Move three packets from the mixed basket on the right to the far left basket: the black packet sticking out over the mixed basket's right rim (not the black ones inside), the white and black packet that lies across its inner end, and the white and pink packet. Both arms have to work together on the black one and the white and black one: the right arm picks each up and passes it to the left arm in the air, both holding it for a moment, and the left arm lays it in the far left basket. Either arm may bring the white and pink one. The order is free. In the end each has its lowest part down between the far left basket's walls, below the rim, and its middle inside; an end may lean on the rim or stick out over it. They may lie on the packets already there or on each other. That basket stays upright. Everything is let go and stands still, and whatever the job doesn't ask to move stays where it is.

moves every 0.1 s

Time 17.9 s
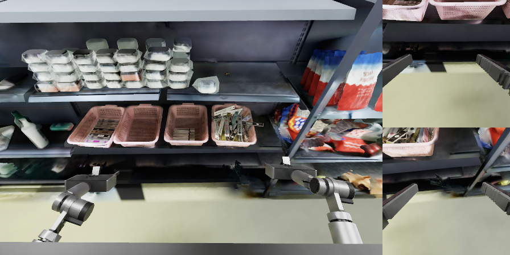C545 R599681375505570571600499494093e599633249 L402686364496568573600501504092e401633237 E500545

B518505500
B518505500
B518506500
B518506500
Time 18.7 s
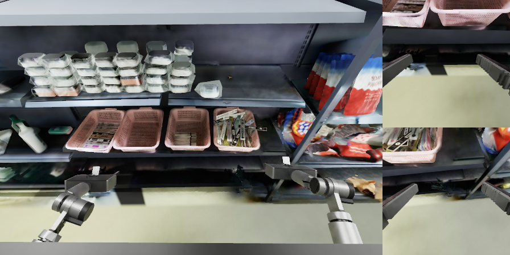C544 R597682375506570571600499493093e596634249 L400687367497568573600501502092e397635239 E500545

B517505500
B517506500
B518506500
B518506500
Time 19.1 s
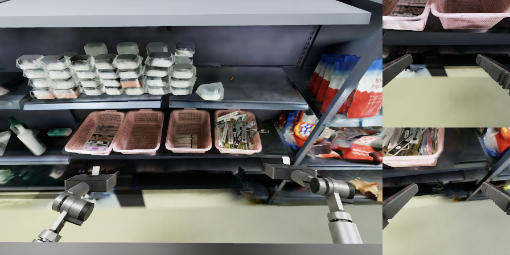C545 R600684372505570571600499494093e599636246 L402689362497568573600501503092e401637234 E500545

B518505500
B518505500
B518505500
B518505500
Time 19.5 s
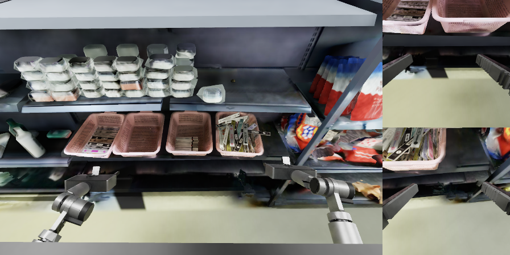C544 R596682373506570571600499492093e594633247 L398686366498568573600501502092e395634238 E500545

B518505500
B518505500
B518506500
B518506500
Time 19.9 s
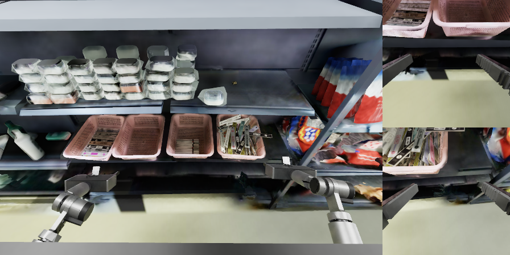C545 R599683371506570571600499493093e597635245 L402688363498568573600501502092e399636235 E500545

B518506500
B518505500
B518505500
B517505500
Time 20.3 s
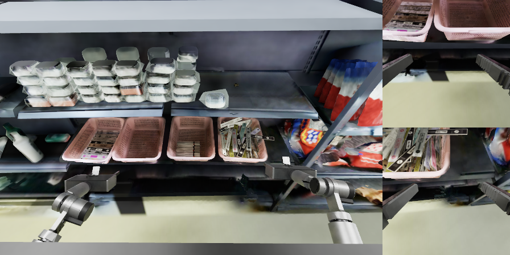C544 R598683376505570571600499494093e598634250 L401687365497568573600501503092e400635238 E500545

B517505500
B517506500
B518506500
B518506500
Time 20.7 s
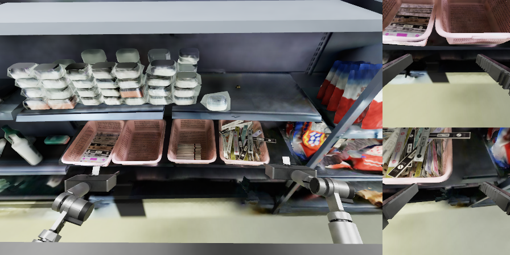C545 R602686373506570571600499493093e600638247 L404691365497568573600501502092e401638237 E500545

B518505500
B518505500
B518505500
B518505500
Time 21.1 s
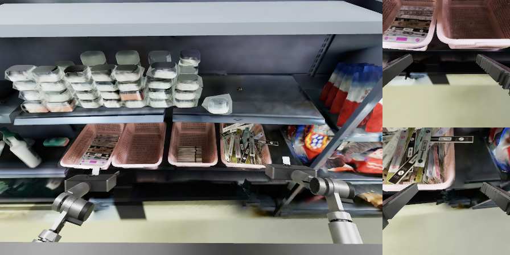C544 R602679375506570571600499492093e600630249 L405683368498568573600501501092e401631240 E500545

B518505500
B518505500
B518506500
B518506500
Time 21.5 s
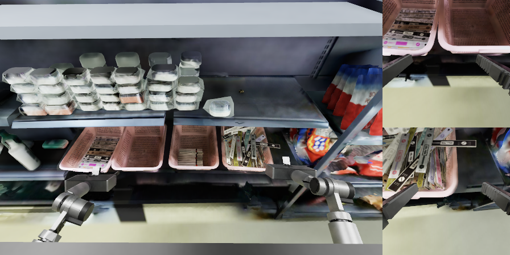C544 R597683370506570571600499492093e594635244 L400688364498568573600501501092e395636236 E500545

B518506500
B518505500
B518505500
B517505500
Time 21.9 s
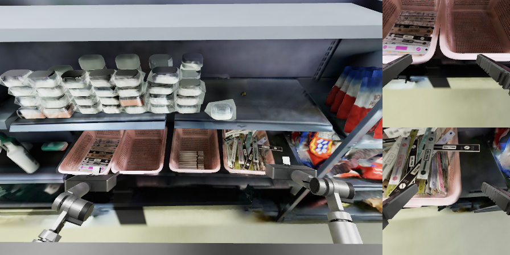C545 R597685371507570571600499491093e594636246 L400689368499568573600501500092e394637240 E500545

B517505500
B517506500
B518506500
B518506500
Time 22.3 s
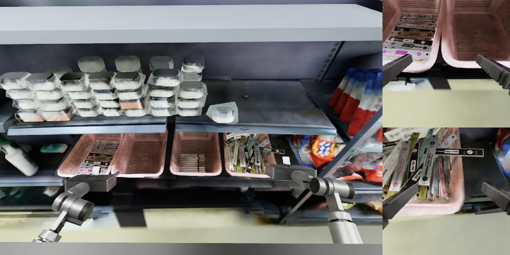C545 R599684373506570571600499493093e598636247 L402689365497568573600501502092e399637237 E500545

B518505500
B518505500
B518505500
B518505500
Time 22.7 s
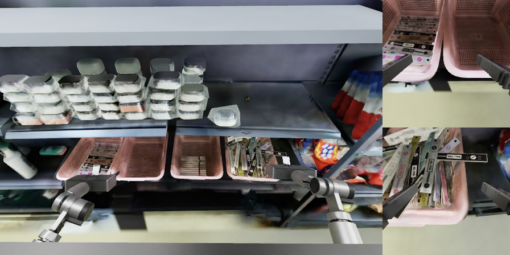C544 R599685374506570571600499492093e597637249 L401690367498568573600501502092e398638239 E500545

B518505500
B518505500
B518506500
B518506500
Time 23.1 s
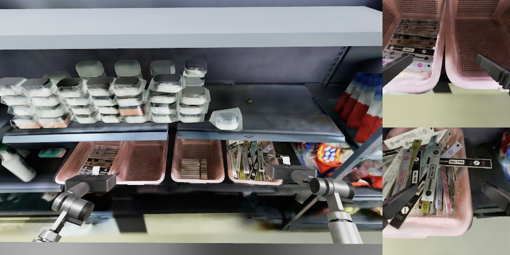C544 R598683374506570571600499492093e596635249 L400688367498568573600501502092e397635239 E500545

B518506500
B518505500
B517505500
B517505500
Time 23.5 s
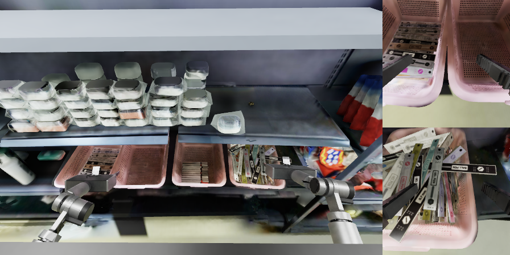C545 R597684372506570571600499492093e595636246 L400689364498568573600501502092e396637237 E500545

B517505500
B518506500
B518506500
B518506500
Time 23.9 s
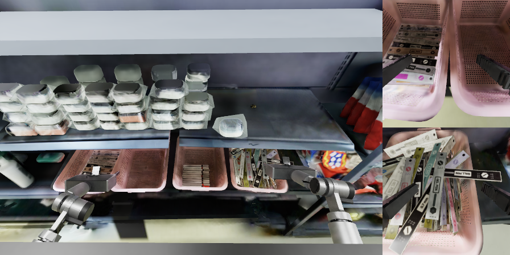C545 R599684372506570571600499492093e597635246 L402688366498568573600501502092e398636238 E500545

B513504500
B508503500
hold
hold
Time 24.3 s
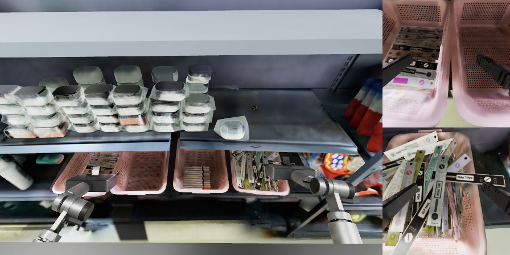C545 R597685377505570571600499494093e596637251 L399690367497568573600501503092e398638239 E500545

hold
hold
R497503503500501499460
R494507507499503499460
R493509508499504500460
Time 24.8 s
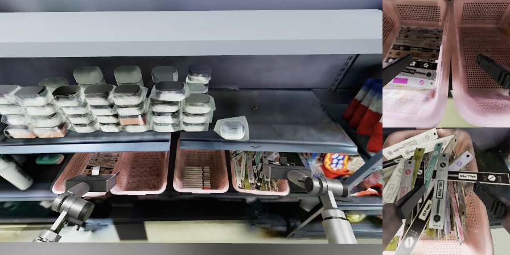C545 R595688378507571570600499491063e593637253 L399690367497568573600501503092e398638239 E500545

R494508509500504500469
R494508509500504500482
R493507509500503500493
R493507509500503500500
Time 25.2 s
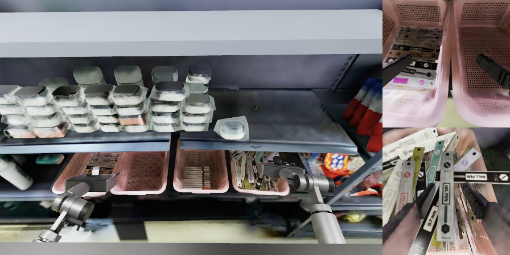C545 R592691381511571570599499486041e589636256 L399690367497568573600501503092e398638239 E500545

R496504505
R498506502
R499511502500501500500
R500512501
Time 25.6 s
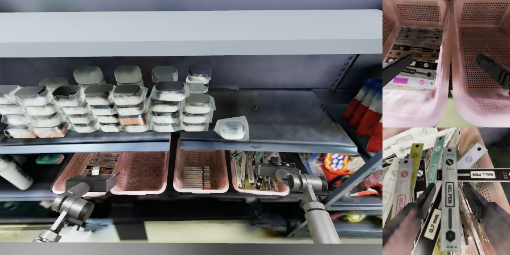C545 R591695383512571569599499484040e587635258 L399690367497568573600501503092e398638239 E500545

R500511500
R500507500
R500504500
R501502500500500500476
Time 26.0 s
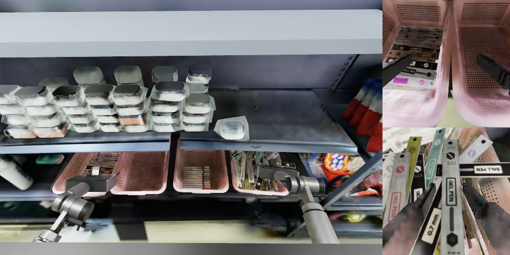C545 R591698383512571569599499484035e587635259 L399690367497568573600501503092e398638239 E500545

R500500500500500500476
R500499500500500500485
R500500500500500500490
R500500500500500500490
R500500500500500500490
R500493500
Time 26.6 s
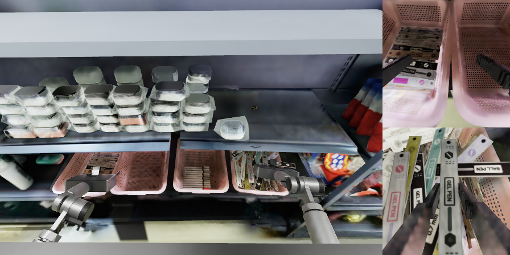C545 R591698383512571569599499484026e587636258 L399690367497568573600501503092e398638239 E500545

R500485499
R500474482
R500466466
R500479478
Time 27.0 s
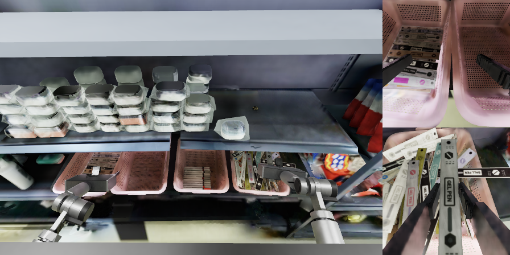C545 R591687375513571570599498483026e586637251 L399690367497568573600501503092e398638239 E500545

R500497494
hold
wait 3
R495499500500499500490e500500500
R483497502500494500490e501500501
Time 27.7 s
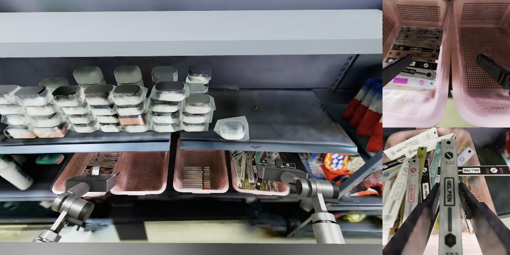C545 R589686375511571570599498486026e586637250 L399690367497568573600501503092e398638239 E500545

R467494504500487499490e503500503
R452492504500481498490e505500505
R439490501500477498490e506500507
R430490495500472497490e507499508
